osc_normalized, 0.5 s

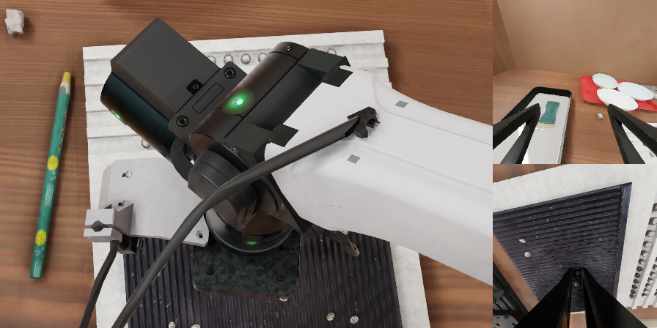R 179 -37 39, 0 0 -100, 100 -6 0, 15. L 243 265 178, 100 5 -9, 6 -99 11, 95. Camera 4 8 730, 33 -7 -94, 1 -100 7

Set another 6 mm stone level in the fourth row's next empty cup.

[-0.002, -0.001, 0.002, 0.004, -0.003, 0.000, 0.96, 0.000, 0.000, 0.000, 0.000, 0.000, 0.000, -1.00]
